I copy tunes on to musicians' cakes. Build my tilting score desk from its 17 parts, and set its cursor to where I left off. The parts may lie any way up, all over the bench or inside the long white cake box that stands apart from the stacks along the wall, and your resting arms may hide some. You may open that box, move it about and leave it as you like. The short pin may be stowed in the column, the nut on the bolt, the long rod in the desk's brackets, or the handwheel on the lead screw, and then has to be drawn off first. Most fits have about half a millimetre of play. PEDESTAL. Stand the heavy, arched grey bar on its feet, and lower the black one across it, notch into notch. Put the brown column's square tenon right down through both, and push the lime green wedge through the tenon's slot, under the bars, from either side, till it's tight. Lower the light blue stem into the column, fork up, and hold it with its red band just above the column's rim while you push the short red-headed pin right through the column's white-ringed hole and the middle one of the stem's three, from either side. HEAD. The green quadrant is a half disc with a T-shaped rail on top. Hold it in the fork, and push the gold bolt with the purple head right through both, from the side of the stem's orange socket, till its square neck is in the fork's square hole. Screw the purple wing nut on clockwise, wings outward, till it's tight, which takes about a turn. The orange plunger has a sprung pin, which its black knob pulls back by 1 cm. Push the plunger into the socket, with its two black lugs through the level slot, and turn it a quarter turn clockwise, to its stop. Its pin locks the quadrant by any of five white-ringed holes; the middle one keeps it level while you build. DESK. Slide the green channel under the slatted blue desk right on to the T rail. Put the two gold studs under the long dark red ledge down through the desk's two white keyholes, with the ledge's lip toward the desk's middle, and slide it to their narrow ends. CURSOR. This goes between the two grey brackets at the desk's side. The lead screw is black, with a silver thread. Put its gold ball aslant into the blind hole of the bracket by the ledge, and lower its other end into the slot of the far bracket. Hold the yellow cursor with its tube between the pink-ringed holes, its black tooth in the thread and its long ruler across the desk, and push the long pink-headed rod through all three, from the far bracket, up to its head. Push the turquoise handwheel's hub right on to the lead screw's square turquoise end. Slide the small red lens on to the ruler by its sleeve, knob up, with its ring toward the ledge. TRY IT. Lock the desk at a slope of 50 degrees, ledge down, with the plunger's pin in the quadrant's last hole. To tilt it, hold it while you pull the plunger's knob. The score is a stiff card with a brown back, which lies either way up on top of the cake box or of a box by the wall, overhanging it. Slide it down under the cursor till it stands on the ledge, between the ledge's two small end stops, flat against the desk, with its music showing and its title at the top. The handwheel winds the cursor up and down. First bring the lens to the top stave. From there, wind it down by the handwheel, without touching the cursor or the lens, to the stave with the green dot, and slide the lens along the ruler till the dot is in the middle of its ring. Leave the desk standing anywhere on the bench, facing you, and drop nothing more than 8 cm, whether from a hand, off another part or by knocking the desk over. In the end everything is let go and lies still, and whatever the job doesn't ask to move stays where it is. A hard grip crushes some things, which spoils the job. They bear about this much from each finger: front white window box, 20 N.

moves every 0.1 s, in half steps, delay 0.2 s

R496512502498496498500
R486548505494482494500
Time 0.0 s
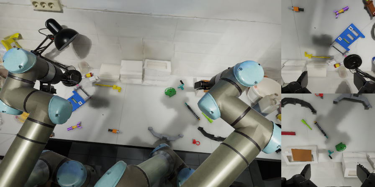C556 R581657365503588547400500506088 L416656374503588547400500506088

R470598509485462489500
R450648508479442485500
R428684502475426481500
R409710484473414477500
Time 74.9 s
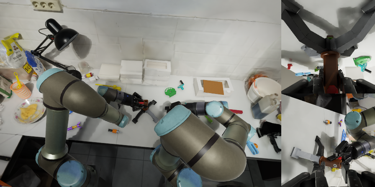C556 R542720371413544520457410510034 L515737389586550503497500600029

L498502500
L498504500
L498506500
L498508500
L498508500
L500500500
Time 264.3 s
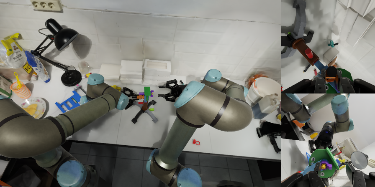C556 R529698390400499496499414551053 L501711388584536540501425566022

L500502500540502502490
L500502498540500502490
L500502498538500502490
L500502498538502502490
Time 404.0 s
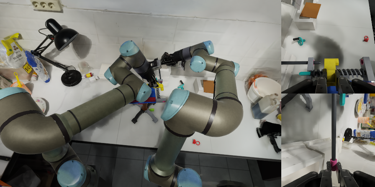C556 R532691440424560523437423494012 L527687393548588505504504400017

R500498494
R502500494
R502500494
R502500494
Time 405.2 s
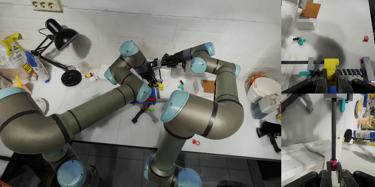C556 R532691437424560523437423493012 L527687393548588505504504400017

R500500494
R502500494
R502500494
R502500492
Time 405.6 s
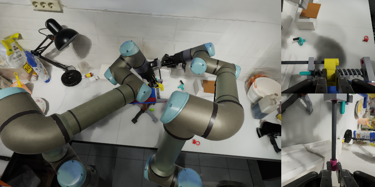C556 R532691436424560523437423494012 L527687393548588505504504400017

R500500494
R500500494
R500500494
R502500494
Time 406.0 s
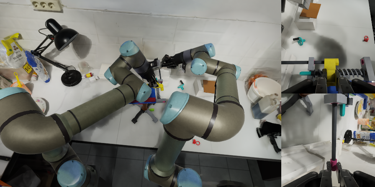C556 R532691435424560523437423494012 L527687393548588505504504400017

R502500494
R502498494
R500500494
R500500494
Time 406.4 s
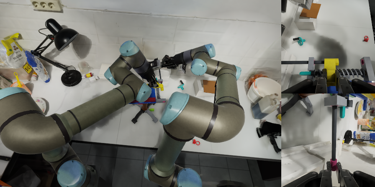C556 R532691434424560523437423493012 L527687393548588505504504400017

R500500494
R502498494
R502500494
R502500494
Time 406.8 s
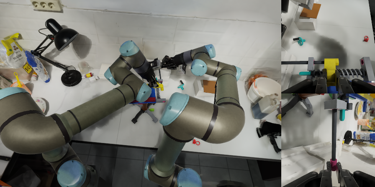C556 R532691433424560523437423493012 L527687393548588505504504400017

R500500494
R500500494
R502500494
R502500494
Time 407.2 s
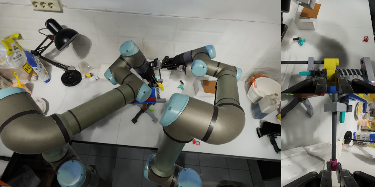C556 R532692432424560523437423494012 L527687393548588505504504400017

R502498494
R500500496
hold
hold
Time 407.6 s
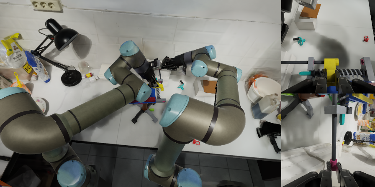C556 R533691432424560523437423493012 L527687393548588505504504400017

hold
L500500500500500500514
L500500500500500500509
L500500500500500500509
hold
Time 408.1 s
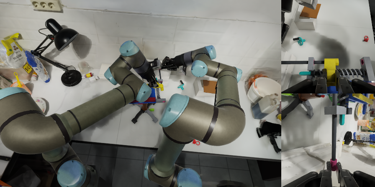C556 R533692432424561523437423493012 L527687393548588505504504400024

hold
hold
L496494500
L492486500
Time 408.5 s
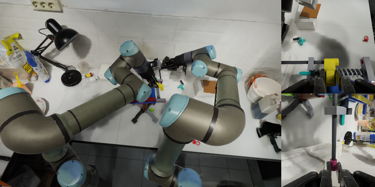C556 R533692432424561523437423493012 L527687393548588505504504400025

L486474499
L484464497
L478430497
L474400497
L482422497
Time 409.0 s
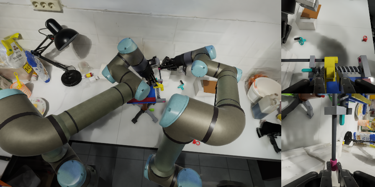C556 R533692432424561523437423493012 L524681393548588505504503400025

L494466498
hold
hold
hold
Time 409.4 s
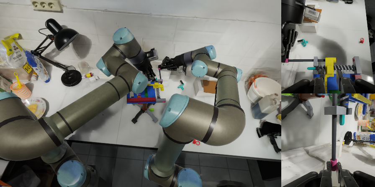C556 R533692432424561523437423493012 L522671392548588505504504400025

hold
R500500498
R500500496
R502500494
R502500496
R502500494
R502500494
R502500494
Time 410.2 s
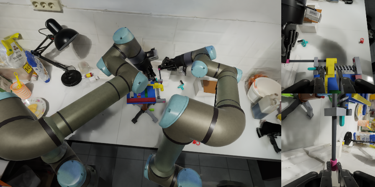C556 R532692431424561523437423493012 L522671392548588505504504400025

R504500496
R502502494
R502502494
R502502494
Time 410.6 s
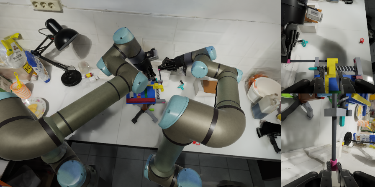C556 R533691430424561523437423493012 L522671392548588505504504400025

R504500496
R504500494
R502500494
R502500494
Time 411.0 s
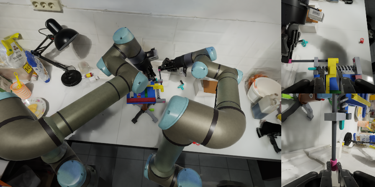C556 R533692429424561523437423493012 L522671392548588505504504400025

R502500494
R502500494
R502502494
R504502496
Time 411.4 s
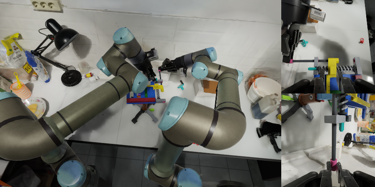C556 R533691428424561523437423493012 L522671392548588505504504400025

R504502496
R502500494
R502500494
R502500494
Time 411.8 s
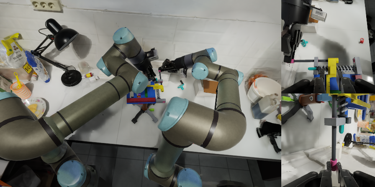C556 R533692427424561523437423493012 L522671392548588505504504400025

R504500494
R502500494
R502500494
R502502496
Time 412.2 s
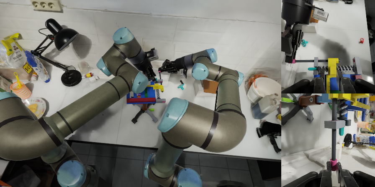C556 R533691426424561523437423493012 L522671392548588505504504400025

R504502494
R504502494
R502500494
R502500496
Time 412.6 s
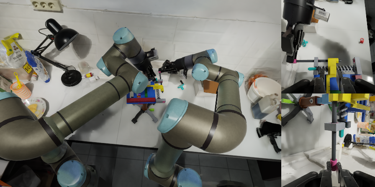C556 R533692425424561523437423493012 L522671392548588505504504400025

R502500494
R502500494
R502500494
R504502496
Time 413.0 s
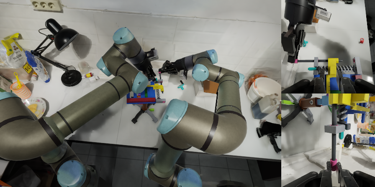C556 R533692424424561523437423493012 L522671392548588505504504400025

R504502494
R502502494
R502500494
R502500494
